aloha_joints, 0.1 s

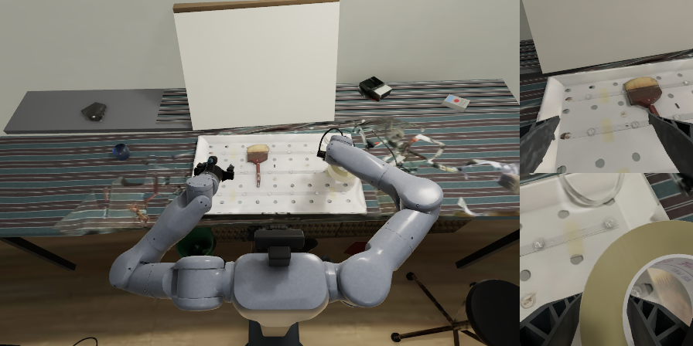R joints 8 -43 -23 -88 149 19 -59, 559 -257 84, 43 -15 -89, -33 -94 0, 32. L joints 74 -33 -77 -135 -103 49 63, 459 205 206, 82 -9 -56, -12 -99 -3, 78. Camera -164 27 1131, 54 2 -84, 0 -100 -3
[1.292, -0.576, -1.336, -2.360, -1.790, 0.847, 1.092, 1.00, 0.142, -0.744, -0.402, -1.530, 2.597, 0.333, -1.022, 0.40]

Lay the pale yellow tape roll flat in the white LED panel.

[1.292, -0.576, -1.336, -2.360, -1.790, 0.847, 1.092, 1.00, 0.120, -0.823, -0.397, -1.581, 2.591, 0.267, -1.036, 0.00]
